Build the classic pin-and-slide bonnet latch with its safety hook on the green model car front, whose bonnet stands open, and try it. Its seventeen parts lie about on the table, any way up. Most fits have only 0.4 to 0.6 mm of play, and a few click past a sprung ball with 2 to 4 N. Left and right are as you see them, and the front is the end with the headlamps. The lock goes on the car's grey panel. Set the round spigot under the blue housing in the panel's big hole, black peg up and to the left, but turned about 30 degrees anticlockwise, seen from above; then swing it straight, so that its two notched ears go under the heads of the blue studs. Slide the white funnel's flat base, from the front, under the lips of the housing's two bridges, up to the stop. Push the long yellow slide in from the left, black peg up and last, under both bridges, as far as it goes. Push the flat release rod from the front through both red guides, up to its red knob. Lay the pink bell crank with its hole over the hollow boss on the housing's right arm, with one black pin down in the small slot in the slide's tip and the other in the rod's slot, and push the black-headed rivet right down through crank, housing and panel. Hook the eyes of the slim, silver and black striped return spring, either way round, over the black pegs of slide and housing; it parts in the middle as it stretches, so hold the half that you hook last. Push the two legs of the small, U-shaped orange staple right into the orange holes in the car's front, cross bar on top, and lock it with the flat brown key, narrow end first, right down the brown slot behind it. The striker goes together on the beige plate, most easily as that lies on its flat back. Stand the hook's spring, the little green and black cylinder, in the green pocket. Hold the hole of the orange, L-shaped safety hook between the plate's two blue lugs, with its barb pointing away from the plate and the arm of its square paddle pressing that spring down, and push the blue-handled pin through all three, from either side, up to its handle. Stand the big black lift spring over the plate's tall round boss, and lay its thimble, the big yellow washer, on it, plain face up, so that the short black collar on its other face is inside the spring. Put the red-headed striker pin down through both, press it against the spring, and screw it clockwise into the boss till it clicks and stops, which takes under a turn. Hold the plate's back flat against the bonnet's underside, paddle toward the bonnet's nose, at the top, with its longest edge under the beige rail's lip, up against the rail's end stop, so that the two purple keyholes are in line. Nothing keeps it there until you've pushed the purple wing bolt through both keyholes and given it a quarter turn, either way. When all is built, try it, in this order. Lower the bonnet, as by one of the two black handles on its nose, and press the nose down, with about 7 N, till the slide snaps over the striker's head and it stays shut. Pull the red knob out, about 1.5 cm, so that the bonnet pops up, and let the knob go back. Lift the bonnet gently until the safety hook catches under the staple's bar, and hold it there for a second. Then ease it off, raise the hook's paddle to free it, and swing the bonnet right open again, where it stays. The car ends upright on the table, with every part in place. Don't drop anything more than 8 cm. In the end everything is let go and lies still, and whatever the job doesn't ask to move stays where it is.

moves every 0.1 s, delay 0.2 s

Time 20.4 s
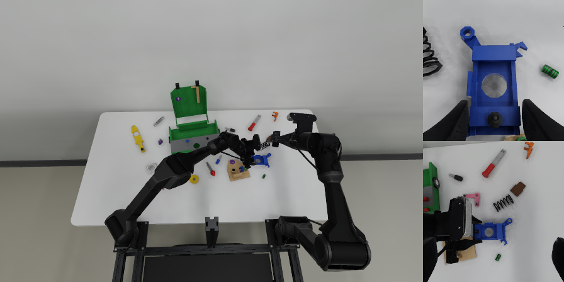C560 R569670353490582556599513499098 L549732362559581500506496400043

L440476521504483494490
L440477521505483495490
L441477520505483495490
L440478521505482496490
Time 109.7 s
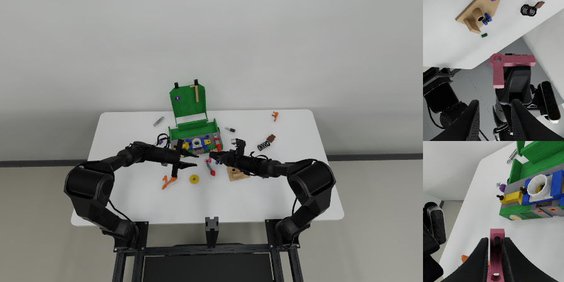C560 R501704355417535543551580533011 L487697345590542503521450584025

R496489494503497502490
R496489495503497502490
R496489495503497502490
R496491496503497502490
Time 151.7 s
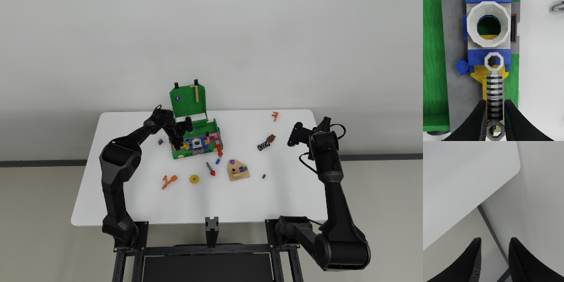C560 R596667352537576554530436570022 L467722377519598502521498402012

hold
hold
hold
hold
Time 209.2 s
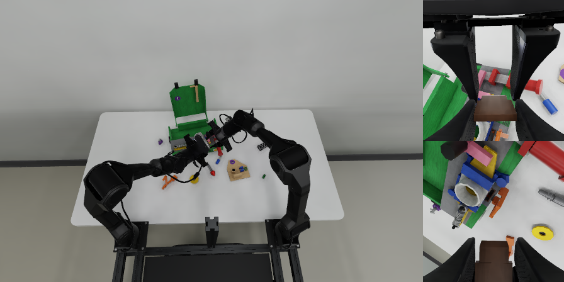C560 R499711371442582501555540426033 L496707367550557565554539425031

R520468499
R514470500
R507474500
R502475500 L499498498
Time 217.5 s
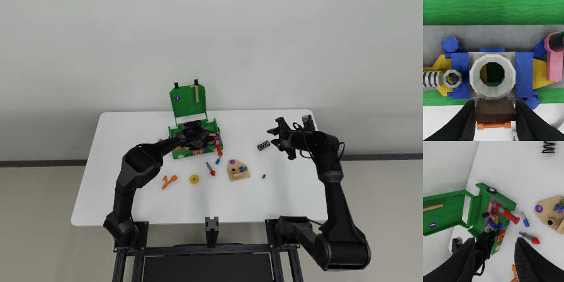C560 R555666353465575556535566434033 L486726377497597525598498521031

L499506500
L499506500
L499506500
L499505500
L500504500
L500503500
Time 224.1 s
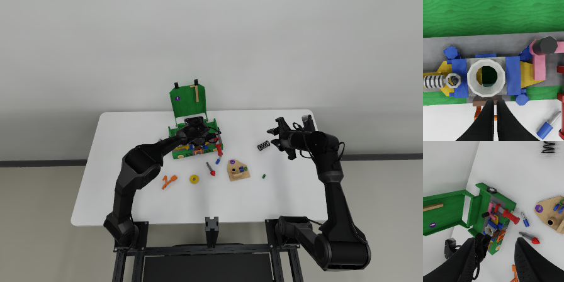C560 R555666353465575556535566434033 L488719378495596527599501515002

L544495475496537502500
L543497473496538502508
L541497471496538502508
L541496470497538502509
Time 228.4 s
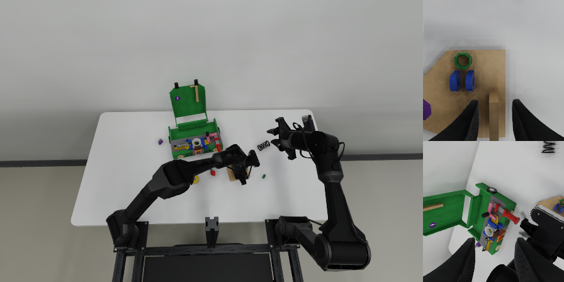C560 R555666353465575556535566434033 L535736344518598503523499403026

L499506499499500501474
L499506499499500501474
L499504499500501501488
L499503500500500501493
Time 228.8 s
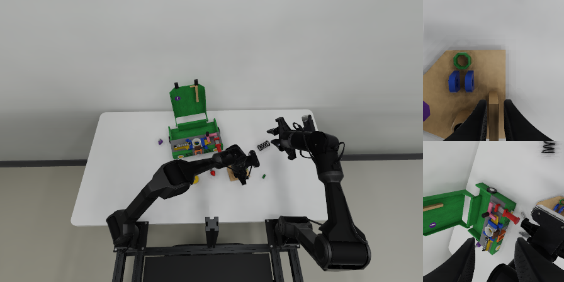C560 R555666353465575556535566434033 L535737344518598503523499403010

L499503500500500501493
L499503500500500501493
L499503500
L499502500
L499502500
L500502500
L499502500
L499502500
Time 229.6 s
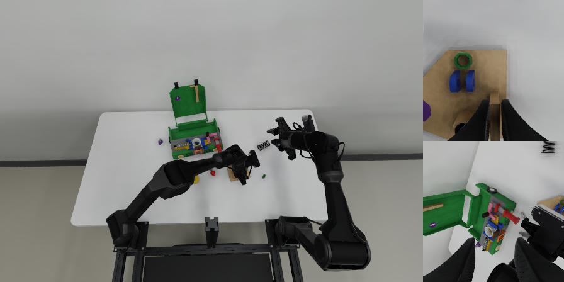C560 R555666353465575556535566434033 L535737344518598503523499403008

L499502500
L499502499
L499502499
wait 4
L499496499
L500491499
L500484499
L499477499
L492460503500496500493
L486443508500491499493
L469433514501481498493
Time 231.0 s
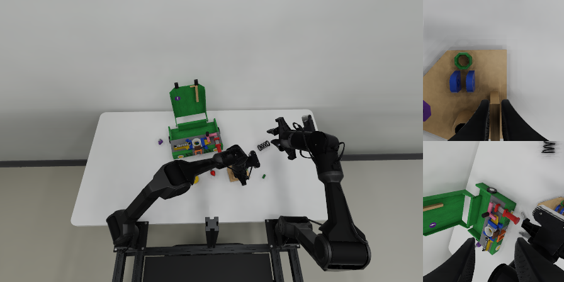C560 R555666353465575556535566434033 L534736343516599502522498403008

L453431519502472497493
L439438518502466497493
L433444516502464498493
L430453514502463497493
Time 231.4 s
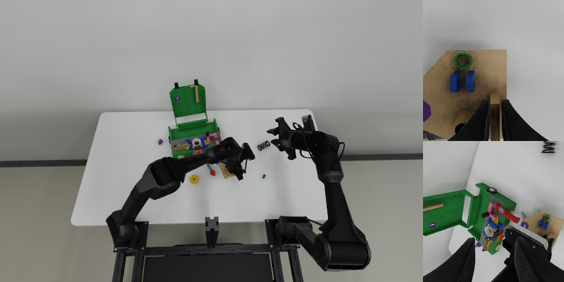C560 R555666353465575556535566434033 L524721344514599504540498409008

L429460512503463496493
L430473513503462496493
L431483514504461497493
L434494517504460497493
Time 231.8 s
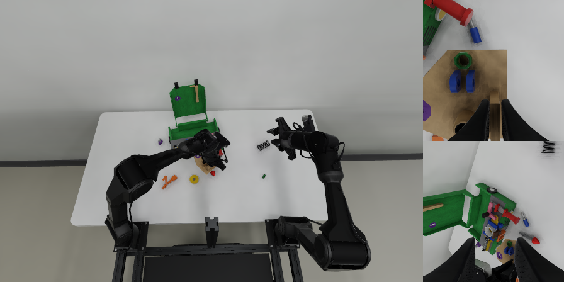C560 R555666353465575556535566434033 L500710347509599509573500432008

L435502519504460497493
L437511521505461497493
L439518523505461497493
L439522521505461497493
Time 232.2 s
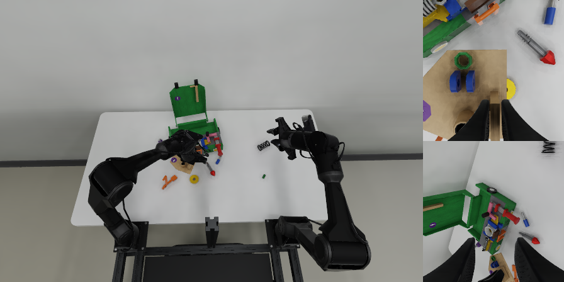C560 R555666353465575556535566434033 L478713351503599514595501469008

L440524518505462497493
L448526513505467497493
L457528510505472497493
L474527508504482497493
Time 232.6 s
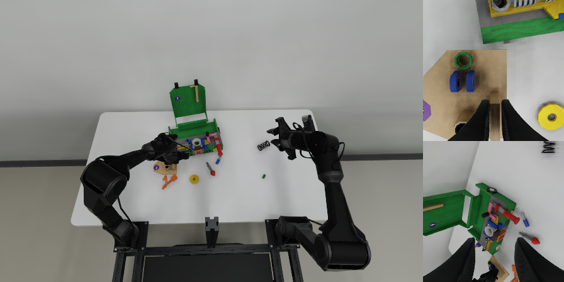C560 R555666353465575556535566434033 L457724355496599515599502511008

L488525507503491498493
L496512507503496498493
L499501507504498498493
L499494507503498499493
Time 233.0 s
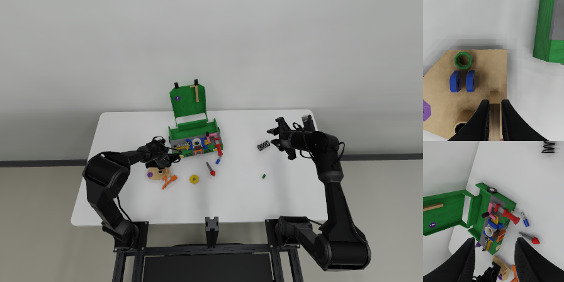C560 R555666353465575556535566434033 L449735356494599515596501529008

L499493506503498499493
L498492506503498499493
L498492506502498499493
L499493505
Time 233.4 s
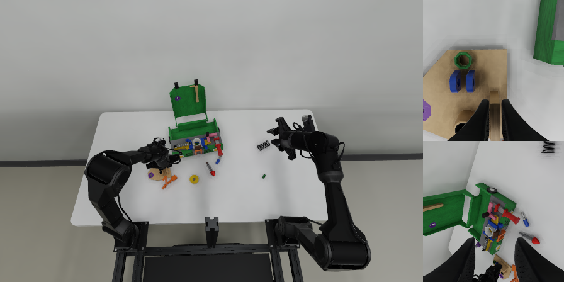C560 R555666353465575556535566434033 L449736356495599516596500529008

L500494504
L500495504
L501496503
L500498501
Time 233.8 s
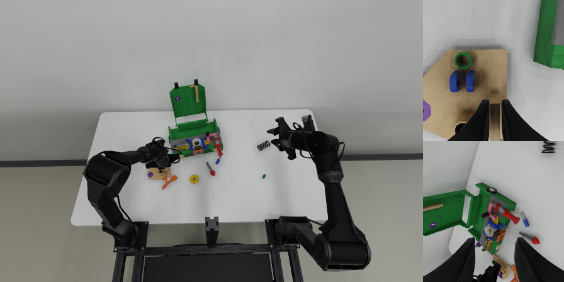C560 R555666353465575556535566434033 L448735357495598517595499530008

hold
hold
hold
hold
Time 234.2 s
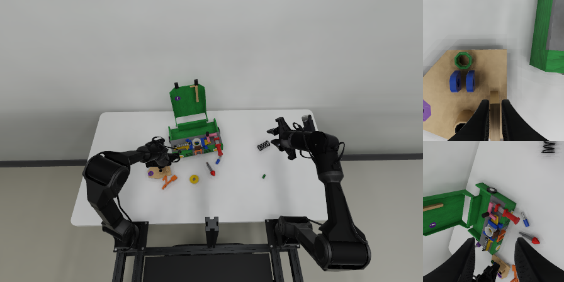C560 R555666353465575556535566434033 L449735358496598519595498530008

L500503500
L499505500500500501493
L499507500
L498510499
L498509499
L499507499
L499506498
L499506498
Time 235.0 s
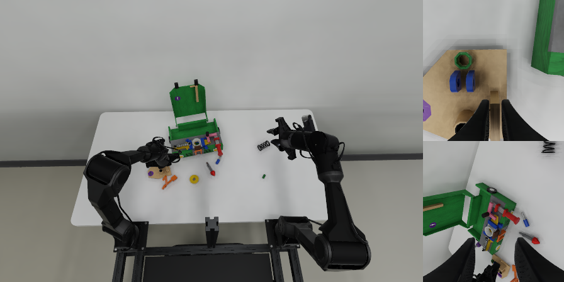C560 R555666353465575556535566434033 L448735358495598519595499531008

L499506498
L499505498
L499503498
hold
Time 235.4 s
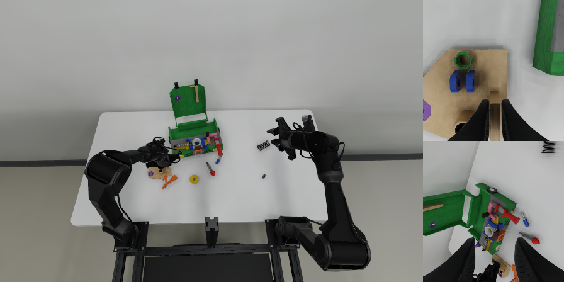C560 R555666353465575556535566434033 L448736358495598518595499531008

hold
hold
L500501499501500500514
L500501500501500500511
L500500500500500500507
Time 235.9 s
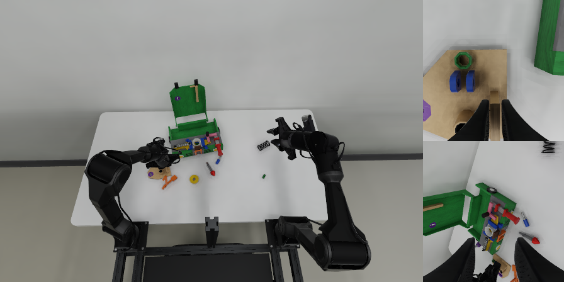C560 R555666353465575556535566434033 L448737358495598518595499531009

hold
hold
hold
hold
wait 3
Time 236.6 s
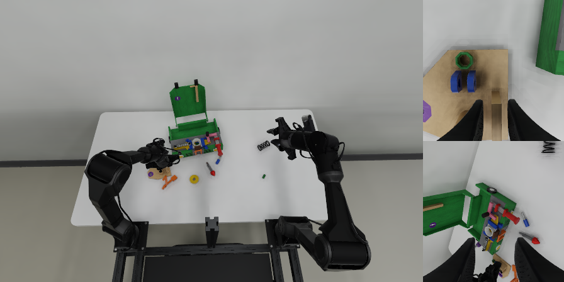C560 R555666353465575556535566434033 L448737357495598519595499531018

hold
hold
L500495499
L500491498
L501483497
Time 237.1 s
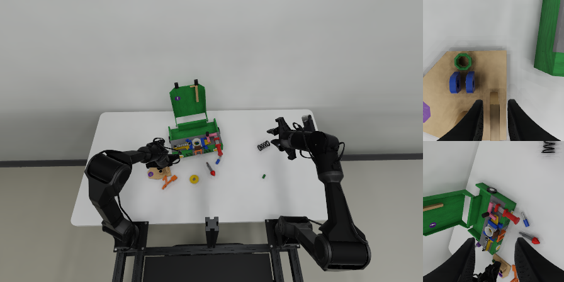C560 R555666353465575556535566434033 L448737358495598519595499531018

L501477497
L515473499502503497500
L529471501503507494500
L550480505506513489500
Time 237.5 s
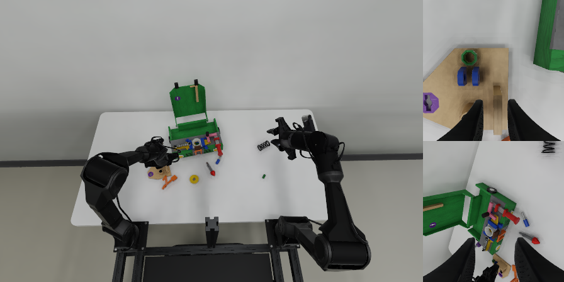C560 R555666353465575556535566434033 L448732357495598518595499531018

L565489508507516486500
L574496510509518484500
L578499511511518483500
L578499509512518483500
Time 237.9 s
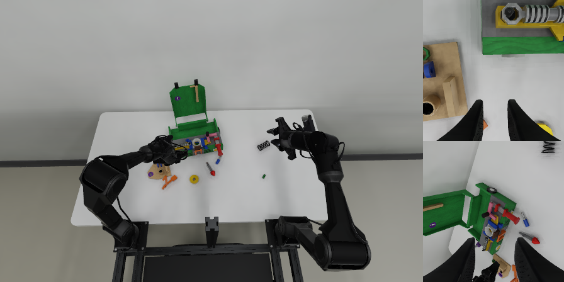C560 R555666353465575556535566434033 L463726358508597523598488518018

L578497507513517484500
L578494505514516484505
L578492503515515484505
L578491501516514485500
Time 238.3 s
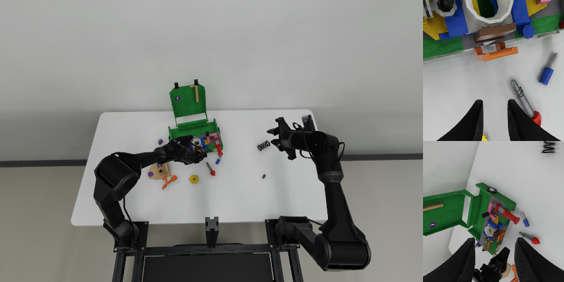C560 R555666353465575556535566434033 L488727360530591529595470496019

L577490499517513485500
L577489495519512486500
L576489492521510486500
L575488487524508487505
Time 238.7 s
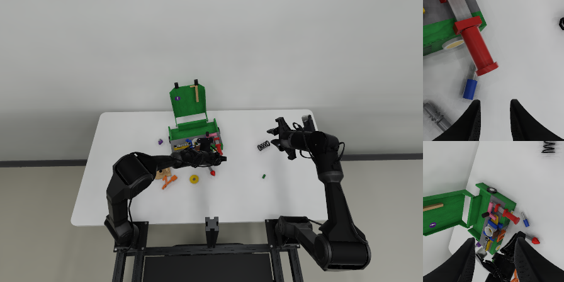C560 R555666353465575556535566434033 L513726359549579536587457475022

L573489484526506489505
L567492477529502493500
L563494471532500496500
L547501461533495502500
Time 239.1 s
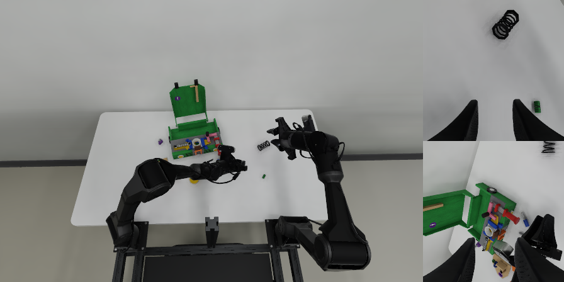C560 R555666353465575556535566434033 L538725354563562547577455455027

L534506456534492506500
L516512456531490511500
L503516459527488514500
L501520481519490512500
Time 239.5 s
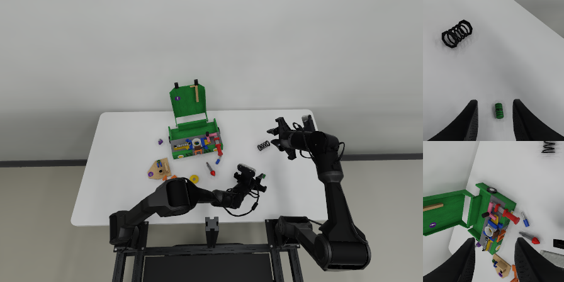C560 R555666353465575556535566434033 L555728340561543567579475444027

L504523500513492508500
L503514508507496504500
L500504509505497501500
L499496506503498499500
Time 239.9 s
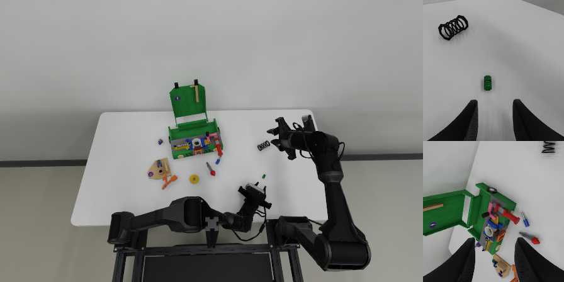C560 R555666353465575556535566434033 L558737332551536578584497447027

L499493504503498499500
L499493502
L499494502
L500495501
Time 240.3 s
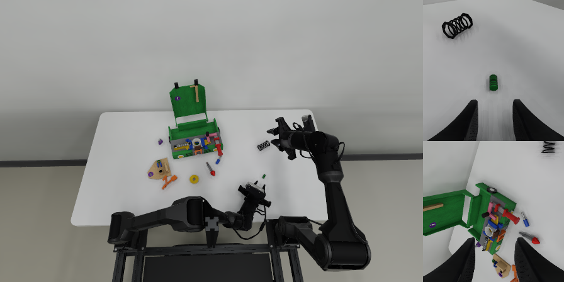C560 R555666353465575556535566434033 L558738334549535580586499448027

L500496500
L500498499
hold
hold
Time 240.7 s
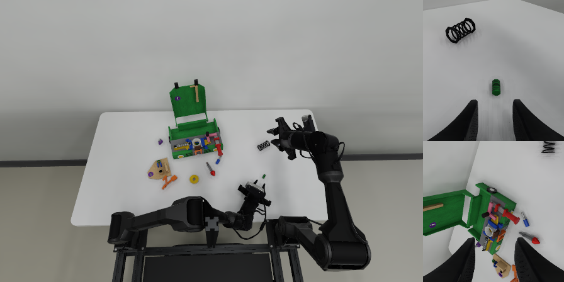C560 R555666353465575556535566434033 L557737334548533581586500449027

hold
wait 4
L505503506
L509506512500501500500
L511509516
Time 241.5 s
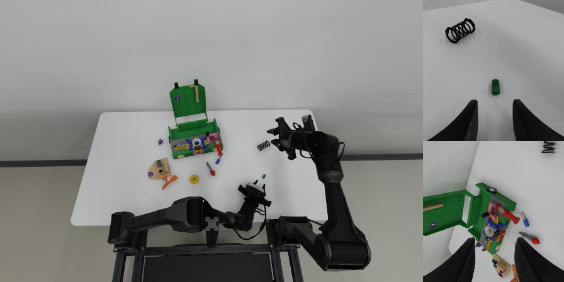C560 R555666353465575556535566434033 L558737334548533581586499449027

L510511516499502501500
L509510514
L508508512
L508507509
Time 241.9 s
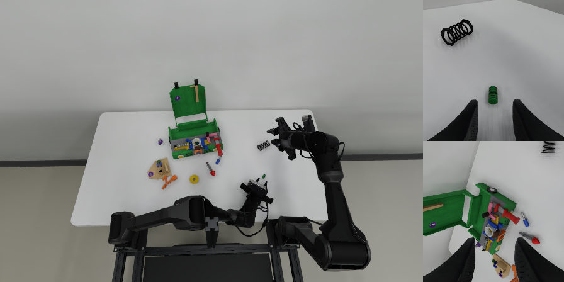C560 R555666353465575556535566434033 L560738338548533581586499449027

L507507507
L507507507
L506506508
L506506509
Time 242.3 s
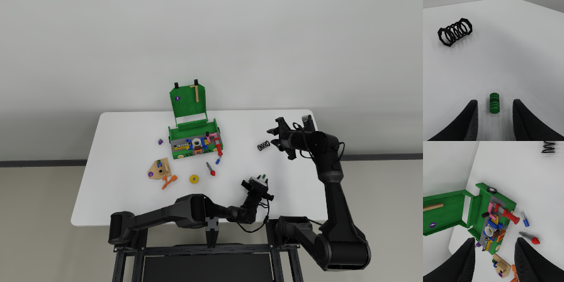C560 R555666353465575556535566434033 L562740341548533581586498449027

L505505507
L503504504
L502504502
L502504501
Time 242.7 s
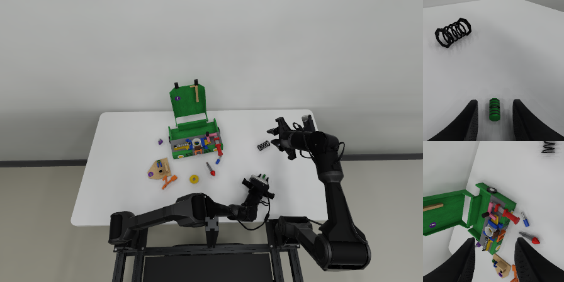C560 R555666353465575556535566434033 L563741343548533581586499449027

L502504501
L502504501500501500473
L502503501500501500473
L501501501500501500487
L499505500
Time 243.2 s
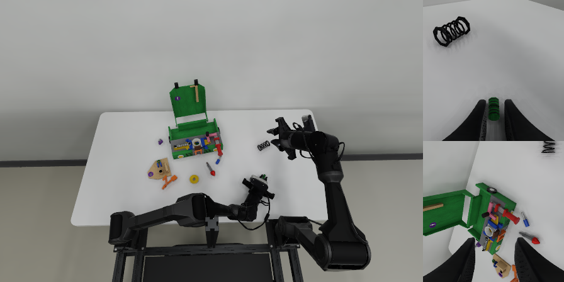C560 R555666353465575556535566434033 L564741343549533581586499448006

L498504500
L498503500
L498503500
L499503500
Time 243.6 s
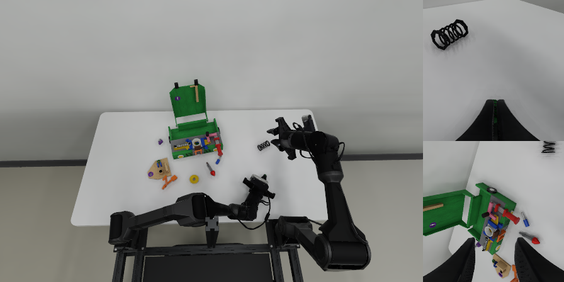C560 R555666353465575556535566434033 L564741343550533580585499448000

L499502500
L499503500
L499502500
L499502500
L499502500
L499502500
L499502500
L499502500
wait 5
L499501500500500500530
L499501500500500500530
L500501500500500500520
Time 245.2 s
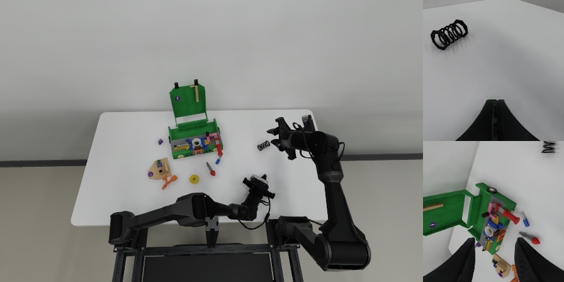C560 R555666353465575556535566434033 L564741343550533580585499447005

hold
hold
hold
hold
